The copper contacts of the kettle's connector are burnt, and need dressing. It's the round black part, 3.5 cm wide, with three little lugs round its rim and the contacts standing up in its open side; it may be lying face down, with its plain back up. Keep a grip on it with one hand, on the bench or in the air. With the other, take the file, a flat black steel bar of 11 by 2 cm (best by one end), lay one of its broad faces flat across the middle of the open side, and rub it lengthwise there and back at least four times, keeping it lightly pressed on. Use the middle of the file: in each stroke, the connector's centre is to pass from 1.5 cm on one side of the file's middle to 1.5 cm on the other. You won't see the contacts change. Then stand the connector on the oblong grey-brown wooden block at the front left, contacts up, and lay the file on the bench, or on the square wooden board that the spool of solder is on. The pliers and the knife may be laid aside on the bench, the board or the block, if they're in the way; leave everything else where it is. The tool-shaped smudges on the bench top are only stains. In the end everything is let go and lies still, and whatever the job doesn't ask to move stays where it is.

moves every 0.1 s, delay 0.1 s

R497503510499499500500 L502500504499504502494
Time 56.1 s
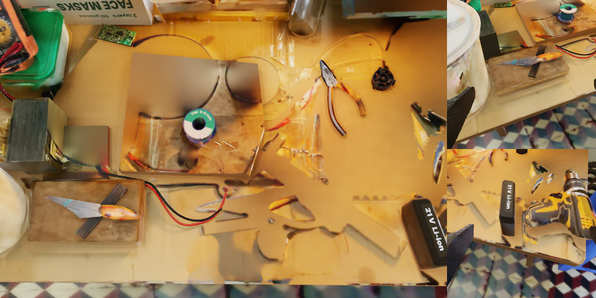C574 R585662233484561577598503519101e567622093 L420661241529558576594497466100e417617094

R495505519499497500500 L505500507497508504494
R492507529499496499493e540509523 L506499512496512507487
R493510533498496499492e545509528 L507498514496514508490e444489525
R491508525498496500494 L504498511498510506493e454486520
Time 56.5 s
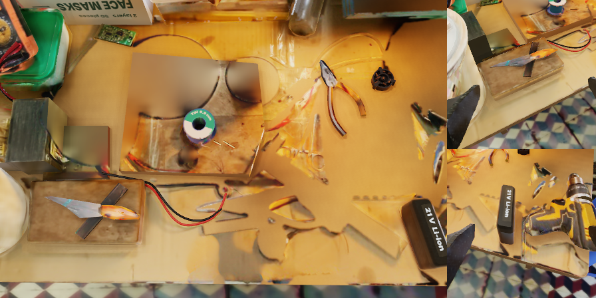C574 R583665242482563576598502522097e576626099 L423661244534563570589502455091e406616100

R493507526499496500494 L505501509497510506489
R492509531498496499495 L507502510495513507491
R495507526499497499500e531504527 L506499511497511505493
R493506526499496500494e532500528 L505500511497510506489e460479530
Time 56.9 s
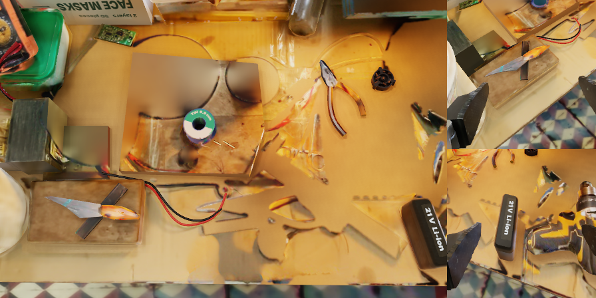C574 R581668252478565573596502527090e587630109 L425661248539569562581506442080e389612109

R492511529497496499495 L507502511496513507491e454471538
R494507526499497499500 L505502508497511506494
R493507526499496499495e526499531 L504503509496510505491
R493510530498496499500e532494539 L508503512496513507492e465470545
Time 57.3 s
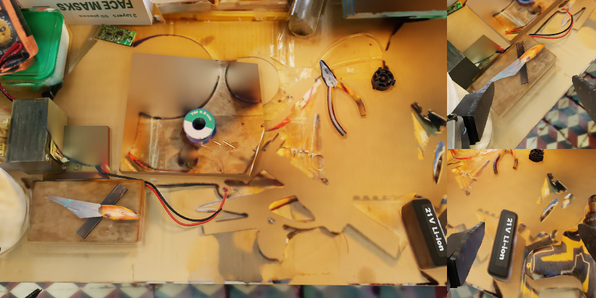C574 R578670262475566571595502531085e598632121 L427661252541574553571511430070e375604122

R495508525498497499500 L505501511497510506494e471469539
R494509525498497499494 L504504509496510506492
R492510531498496499495 L505506510495513507493
R495507526499496499500 L504503511497510506495
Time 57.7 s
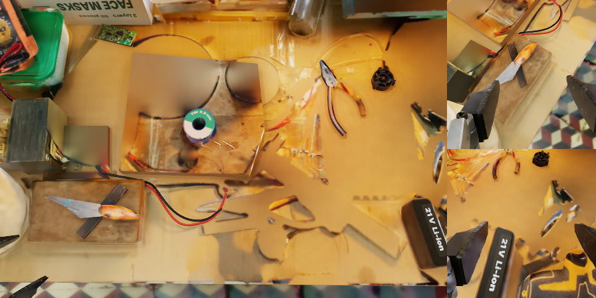C574 R575674275472569567593502537078e609630136 L431662256543581540556512418059e363592141

R495508526498497500495 L504505511497510506494
R493510530497496500495e518490542 L507508511496513507495e488451555
R496507526499497499500e517487536 L503506510497510506500
R497508526499497498494 L502509509496510506500
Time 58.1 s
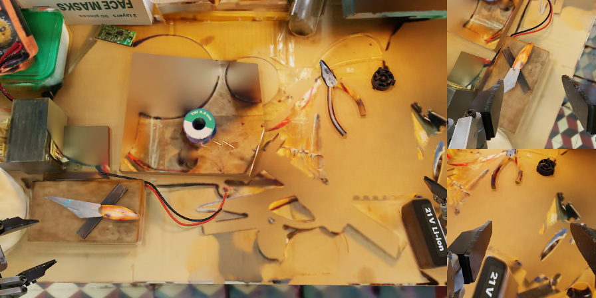C574 R573677286469570564591503542073e615628151 L433663261541586530540513409053e358576161

R492511530497496499495 L505512509495513507500
R495506527498497499500 L501510510497510507500
R495506528499497499495e505492534 L501513509496509507500
R492510531498496499495e503491540 L505514510496512507500
